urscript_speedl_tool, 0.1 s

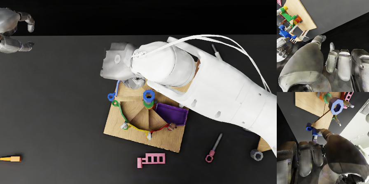R -48 780 194, -1 100 2, 82 2 -57, 2, tips -42 -89 189, -40 -97 189, -26 -77 96, -8 -80 90, 10 -86 79. L -291 779 312, 27 96 2, -10 0 100, 28, tips -48 77 194, -45 113 194, -25 79 99, -6 81 93, 14 87 84. Camera 1030, 0 98 20, 100 0 0

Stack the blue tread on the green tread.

speedl(in_tool([0.018, 0.012, 0.017, 0.04, 0.06, 0.00]), a=5) # right
rq_move(255) # right
set_thumb([0.000, 0.000, 0.000]) # right
set_index([0.000, 0.000, 0.000]) # right
set_middle([0.000, 0.000, 0.000]) # right
set_ring([0.000, 0.000, 0.000]) # right
set_little([0.000, 0.000, 0.000]) # right
speedl(in_tool([0.000, 0.000, 0.000, 0.00, 0.00, 0.00]), a=5) # left
rq_move(176) # left
set_thumb([0.000, 0.000, 0.000]) # left
set_index([0.000, 0.000, 0.000]) # left
set_middle([0.000, 0.000, 0.000]) # left
set_ring([0.000, 0.000, 0.000]) # left
set_little([0.000, 0.000, 0.000]) # left
